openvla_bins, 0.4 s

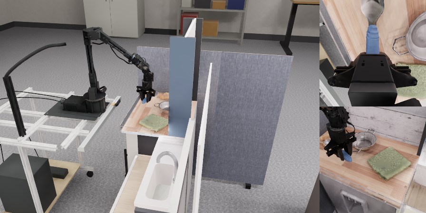R -66 -36 1336, -1 88 48, 87 24 -43, 23. Camera 660, 0 -88 -48

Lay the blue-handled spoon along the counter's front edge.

118 143 125 130 89 106 0
